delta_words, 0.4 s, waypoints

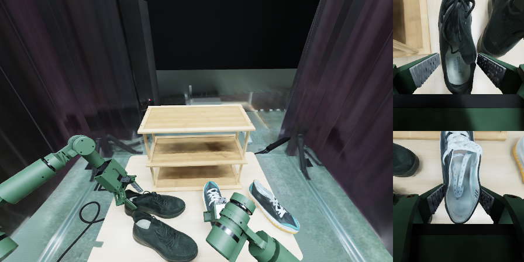R 87 662 362, -5 91 41, 100 2 7, 60. L -263 676 452, 44 90 -3, -7 0 -100, 75. Base. Camera 750, 0 56 83, 100 0 0

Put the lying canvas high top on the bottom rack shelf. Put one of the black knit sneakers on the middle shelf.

R right 0 tipaway 0 close 40 L left 1 up 2 close 52 B500500500
